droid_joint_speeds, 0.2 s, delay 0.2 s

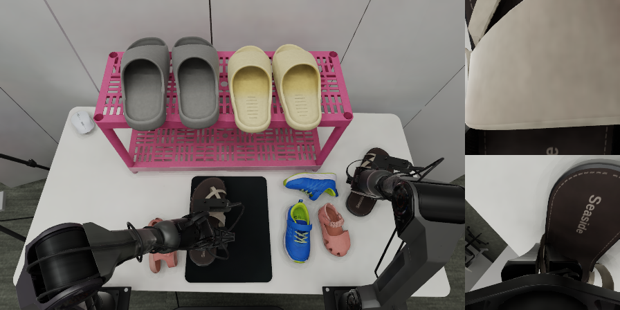R joints -6 113 -43 -79 35 92, 316 -464 38, 19 -58 -79, 49 75 -43, 6. L joints -61 105 -48 10 35 -68, 168 64 46, 12 1 -99, 1 -100 -1, 77. Camera 2 -3 866, 46 -1 -89, 0 -100 1

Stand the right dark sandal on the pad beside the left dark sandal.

[-0.02, -0.34, -0.06, 0.53, 0.09, -0.67, 1.00, 0.00, 0.00, 0.00, 0.00, 0.00, 0.00, 0.63]
